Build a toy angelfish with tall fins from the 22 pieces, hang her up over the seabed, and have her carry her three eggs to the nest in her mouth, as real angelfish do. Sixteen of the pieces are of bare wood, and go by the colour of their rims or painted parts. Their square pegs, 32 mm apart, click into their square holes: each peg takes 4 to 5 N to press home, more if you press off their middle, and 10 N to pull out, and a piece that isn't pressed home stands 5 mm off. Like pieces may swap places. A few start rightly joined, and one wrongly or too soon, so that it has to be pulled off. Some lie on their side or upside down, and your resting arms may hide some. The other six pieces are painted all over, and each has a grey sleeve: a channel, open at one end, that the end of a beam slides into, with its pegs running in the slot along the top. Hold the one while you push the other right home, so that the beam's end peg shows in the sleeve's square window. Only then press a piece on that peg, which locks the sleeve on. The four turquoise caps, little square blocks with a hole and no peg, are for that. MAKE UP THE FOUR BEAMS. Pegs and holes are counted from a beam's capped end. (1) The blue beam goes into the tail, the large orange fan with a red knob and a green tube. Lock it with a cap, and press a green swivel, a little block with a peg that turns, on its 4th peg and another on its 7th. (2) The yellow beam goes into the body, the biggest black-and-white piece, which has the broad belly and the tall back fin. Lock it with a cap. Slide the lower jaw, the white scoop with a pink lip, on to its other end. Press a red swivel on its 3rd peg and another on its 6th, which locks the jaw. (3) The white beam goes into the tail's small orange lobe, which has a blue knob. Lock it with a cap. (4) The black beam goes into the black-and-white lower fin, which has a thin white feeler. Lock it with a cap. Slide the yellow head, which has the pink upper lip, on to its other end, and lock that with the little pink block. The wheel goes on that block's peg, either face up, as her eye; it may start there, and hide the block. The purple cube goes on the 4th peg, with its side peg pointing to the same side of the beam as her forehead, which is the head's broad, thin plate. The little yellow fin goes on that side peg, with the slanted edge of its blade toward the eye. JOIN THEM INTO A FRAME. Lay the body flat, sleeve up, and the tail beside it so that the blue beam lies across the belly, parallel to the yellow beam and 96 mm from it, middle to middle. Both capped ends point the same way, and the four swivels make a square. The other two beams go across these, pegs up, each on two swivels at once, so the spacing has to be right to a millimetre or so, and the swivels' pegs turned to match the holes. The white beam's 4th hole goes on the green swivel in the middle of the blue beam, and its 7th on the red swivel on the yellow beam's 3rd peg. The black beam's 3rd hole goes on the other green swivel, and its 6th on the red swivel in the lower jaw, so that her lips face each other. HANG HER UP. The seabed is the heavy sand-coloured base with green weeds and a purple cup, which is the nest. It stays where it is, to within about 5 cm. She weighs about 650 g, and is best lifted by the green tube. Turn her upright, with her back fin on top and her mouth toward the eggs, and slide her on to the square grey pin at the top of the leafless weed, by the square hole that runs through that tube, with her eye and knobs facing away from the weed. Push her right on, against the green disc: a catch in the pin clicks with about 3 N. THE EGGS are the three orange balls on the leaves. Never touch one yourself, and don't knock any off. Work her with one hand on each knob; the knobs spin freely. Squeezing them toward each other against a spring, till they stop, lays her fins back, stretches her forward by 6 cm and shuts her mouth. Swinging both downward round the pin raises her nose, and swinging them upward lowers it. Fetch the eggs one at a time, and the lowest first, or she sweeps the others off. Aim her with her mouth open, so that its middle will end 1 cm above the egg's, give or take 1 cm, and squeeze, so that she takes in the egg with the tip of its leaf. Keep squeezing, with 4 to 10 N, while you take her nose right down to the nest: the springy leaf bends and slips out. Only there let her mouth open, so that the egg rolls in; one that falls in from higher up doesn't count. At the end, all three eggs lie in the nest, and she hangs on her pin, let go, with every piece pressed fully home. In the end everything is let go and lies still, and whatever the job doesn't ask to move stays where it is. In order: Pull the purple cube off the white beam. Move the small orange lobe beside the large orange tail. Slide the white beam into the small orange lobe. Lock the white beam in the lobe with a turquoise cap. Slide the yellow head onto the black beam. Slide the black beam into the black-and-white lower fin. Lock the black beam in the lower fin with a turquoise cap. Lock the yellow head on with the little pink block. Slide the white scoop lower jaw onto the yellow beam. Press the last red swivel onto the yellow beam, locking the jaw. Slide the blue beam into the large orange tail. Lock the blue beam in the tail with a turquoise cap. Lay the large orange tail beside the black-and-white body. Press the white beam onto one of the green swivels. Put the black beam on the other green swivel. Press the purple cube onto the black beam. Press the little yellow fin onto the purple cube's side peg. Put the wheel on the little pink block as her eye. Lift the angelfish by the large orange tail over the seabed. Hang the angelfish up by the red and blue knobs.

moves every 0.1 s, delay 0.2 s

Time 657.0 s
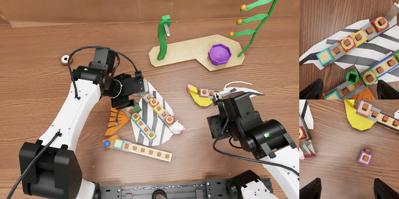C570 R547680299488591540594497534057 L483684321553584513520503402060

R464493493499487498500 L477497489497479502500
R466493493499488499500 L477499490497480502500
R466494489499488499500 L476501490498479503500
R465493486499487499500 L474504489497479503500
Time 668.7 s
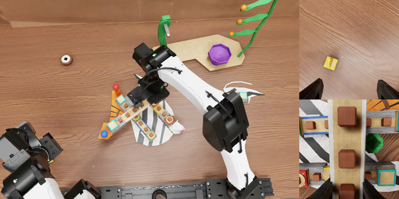C570 R495700324481597483438502578031 L411680280468586540577499564060

R504508492498496500490 L499497502
R504510491497497499490 L499497502
R504510491497497499490 L499497502
R505510491497497499490 L499498501
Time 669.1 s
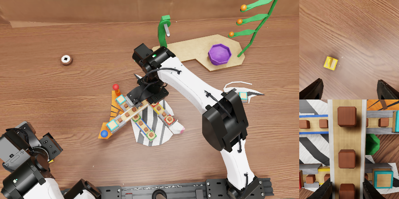C570 R494701325480597484437500578031 L410679280467586540577499564060

R506510492498497498490
R507509493498497497490
R507509492499497497490
R506509493499497497490
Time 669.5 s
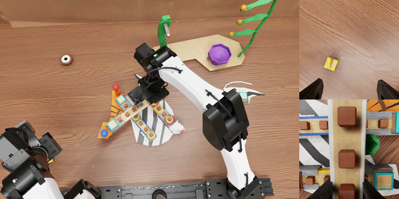C570 R494701325478596482437500578031 L410679280467585540577499563060

R507509493499497497490
R507509493499497496490
R507509492499497496490
R506509493499497496490
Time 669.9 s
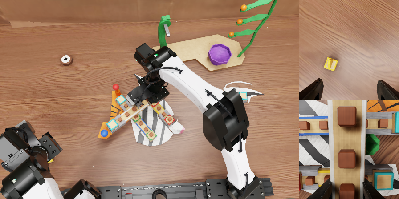C570 R494702325477596482437499578031 L410679280467585541577499563060

R507509493499497496490
R507509493499497496490
R506509493499497496490
R506509493499497496490
R506509493499497496490
R507509493499497496490
R507509493499497496490
R506508493499497496490
R506509493499497496490
R506509493499497496490
R507509493499497496490
R506509493499497496490
R507509493499497496490
R507509493499497496490
R507509493499497496490
R507509493499497496490
R507509493499497496490
R507509493499497496490
R506509493499497496490
R506509493499497496490
R507509493499497496490
R506509493499497496490
R506509493499497496490
R507509493499497496490
R506509493499497496490
R506509493499497496490
R506509493499497496490
R506509493499497496490
R507509493499497496490
R506509493499497496490
R506509493499497496490
R507509493499497496490
R507509493499497496490
R507509493499497496490
R506509493499497496490
R507509493499497496490
R505513492499497496490
R504516492499497496490
R503519492499496496490
R503519492499496496490
R503521491498496495490
R503524490498496494490
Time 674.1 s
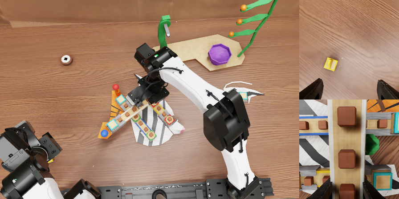C570 R494702325476596483437498577031 L410679280467585541577499563060

R502526490498496494490
R502528489498496494490
R503527488497496493490
R504527487497496493490
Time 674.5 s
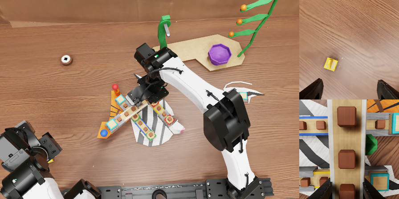C570 R493702326475595484436496577031 L410679280467585541577499563060

R504527487497496493490
R504527487496496493490
R505527487496496492490
R505527487496496492490
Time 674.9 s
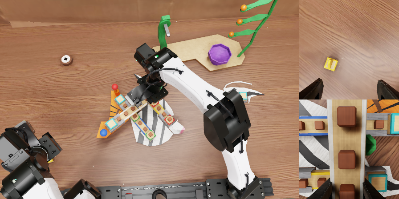C570 R492702326474595485436495577031 L410679280467585541577499563060

R505527487496496492490
R505527487496496492490
R505527487496496492490
R505527487496496492490
R505527487496496492490
R505527487496496492490
R505527487496496492490
R500500500500500500490
hold
hold
hold
R501508496499499497490
R504521490497497494490
R505528487496496492490
R505527487496496492490
R505527487496496492490
R505527487496496492490
R505527487496496492490
R505527487496496492490
R505527487496496492490
R505527487496496492490
R505527487496496492490
R505526487496496492490
R505527487496496492490
R505527487496496492490
R505527487496496492490
R505526487496496492490
R505527487496496492490
R500500500500500500490
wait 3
R501507498500499497490
R501512497500499496490
R501515496500498495490
R502516496499498494490
R502518495499498494490
R502521494499498493490
R502524493499497492490
R502527492499497491490
R502529492499497490490
R502530492499497490490
R503529492498497490490
R503529492498497491490
R503529492498497491490
R504529491498497491490
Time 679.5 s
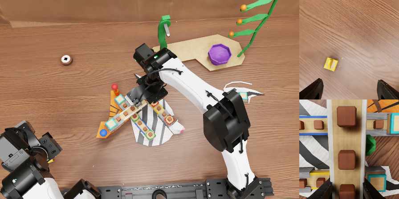C570 R492702326475596486436495577031 L410679280467585541577499563060

R504529491498497491490
R504529491498497491490
R504529491498497491490
R504529491498497491490
R504529491498497491490
R504529491498498491490
R504529491498498491490
R504529491497497491490
R504529491497498491490
R500500500500500500490
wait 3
R500494501
R500488501500500501490
R500482501501501500490
R500477501
R500476498501502498490
R500478495500502497490
R499481494500502496490
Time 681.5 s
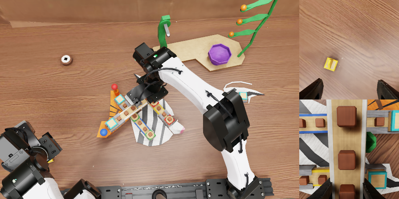C570 R493700326478597486437497578031 L410679280467585541577499563060

R497488495
R496492497
R497494498
R498495497
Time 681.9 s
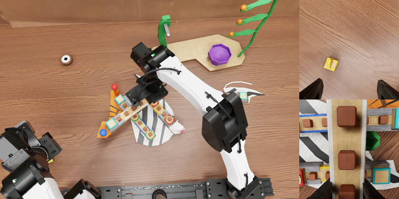C570 R494699325482597486438500579031 L410679280467585541577499563060

R497495497
R498495496
R499495495
R499495495
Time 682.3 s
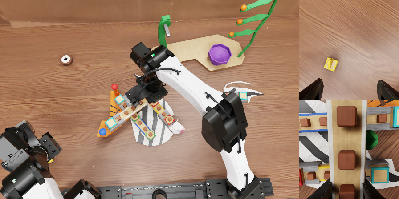C570 R494699325482598487439500579031 L410679280467585541577499563060

R499495495
R499495495
R499495495
R499495495
R499495495
R499495495
R499495495
R499495495
R498494496
R498495495
R498498494499499500490
R499500494
R499499495
R500499496
R499497497
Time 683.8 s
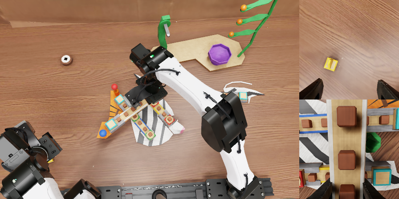C570 R494700324483598486438501579031 L410679280467585541577499563060

R499497497
R499497497
R499497498
R499497498
R499497498
R499497498
R499497498
R499497498
R499497498
R499497498
R499497498
R500496497500499499490
R501495496
R501495497501499499490
R502494497502499498490
R503494497
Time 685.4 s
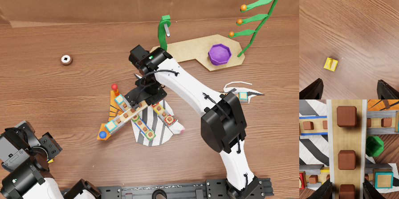C570 R493700324483598486437501578031 L410679280467585541577499563060

R503494498
R503493499
R503492500
R503492500
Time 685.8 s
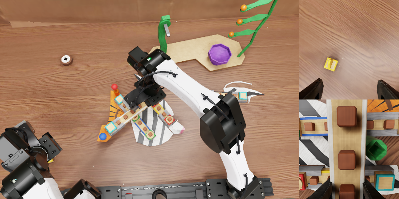C570 R493701323485598486437502578031 L410679280467585541577499563060

R503492500
R503492500
R502492501
R501492501
R501492501
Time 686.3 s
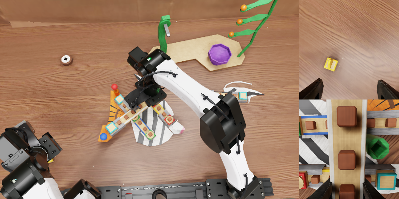C570 R493701323486598486437502578031 L410679280467585541577499563060

R500492501
R500492501
R500492501
R500499501
R500505501
R500509501
R499506502
R499505502
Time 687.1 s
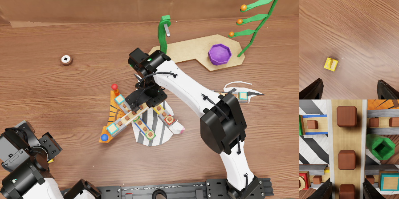C570 R494703322487598485437503578031 L410679280467585541577499563060

R498505503
R498506503
R498507503
R499508502
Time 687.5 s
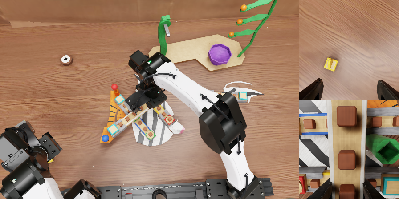C570 R494705322486598486437502578031 L410679280467585541577499563060

R499508502
R499505502
R499503502
R499502502
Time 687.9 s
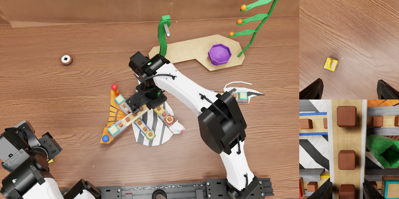C570 R494707322486598486437502578031 L410679280467585541577499563060

R498502502
R498502503
R498502503
R498502503
R498502503
R498501503
R499501502
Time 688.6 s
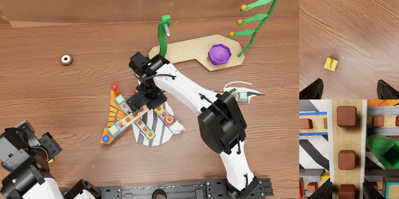C570 R494707322486598486437502578031 L410679280467585541577499563060

R500501501
hold
hold
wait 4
R500504501
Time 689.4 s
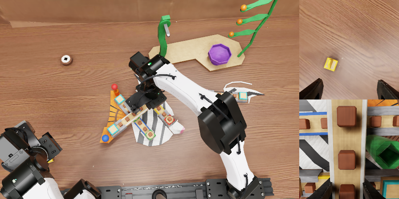C570 R494707323485598487437501578031 L410679280467585541577499563060

R500507502500501500490
R500507502
R501506501
R501505500
R501505500
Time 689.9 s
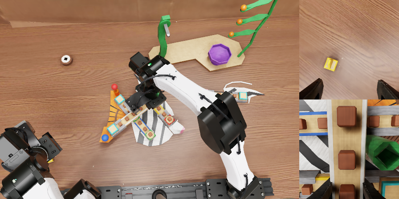C570 R493708323485598488437500578031 L410679280467585541577499563060

R501505500
R501504500
R501504500
R501505500
R501504500
R501504500
R501505500
R501504500
R501505500
R501505500
R501506501
R500507502
R500507502
R500507502
R501507502
R500507502
R500507502
R501507502
R500507502
R501507502
R501507502
R501507502
R501507502
R501507502
R500507502
R500507502500498499490
R500504502501496499490
R500501503502496500490
R500501502501497500490
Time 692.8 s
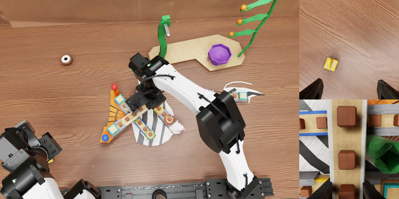C570 R494709323486598487437501578031 L410679280467585541577499563060

hold
hold
hold
R499501501
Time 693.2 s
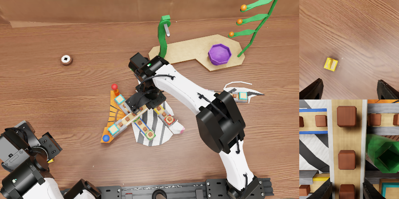C570 R493709324486598488436500577031 L410679280467585541577499563060

R497500501500499501490
R497500501
R497500501
R498500501
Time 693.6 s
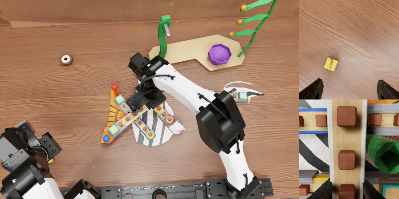C570 R494710324486598488435500576031 L410679280467585541577499563060

R498500501
R498500501
R498500501
R497500501
R497500501
R497499501
R497498501
R497498502
R497498501
R497498501
R496498502
R496498502501500502490
R496497502
R497497501
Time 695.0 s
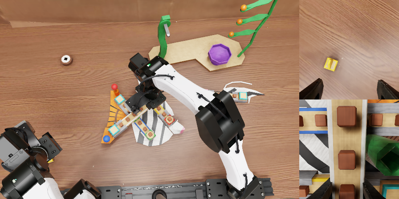C570 R493710324485598488435500576031 L410679280467585541577499563060

R498497500
R498497500
R497497500
R498498500
R498497500
R498498500
R498498500
R498498500
R498498500
R498498500
R498498500
R498500499
R500503498499500500490
R501506497498500499490
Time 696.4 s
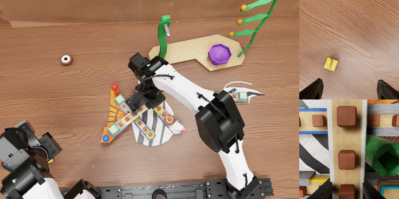C570 R493710324485598488435499576031 L410679280467585541577499563060

R502508496497500498490
R502508496497500498490
R502507497
R503506498
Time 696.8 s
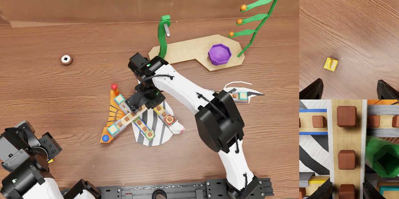C570 R492710324484598487435499576031 L410679280467585541577499563060

R503506498
R503506499
R503506499
R503506499
R503506499
R503506499
R503506499
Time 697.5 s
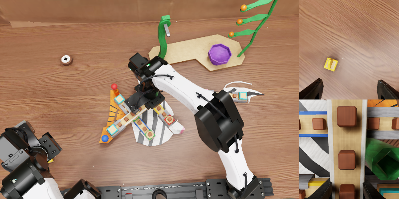C570 R492710324484598487435500576031 L410679280467585541577499563060

R503506499
R504506499
R504506499
R504506498
R505506497499498498490
R505506497499498498490
R505506497499498497490
R505506497
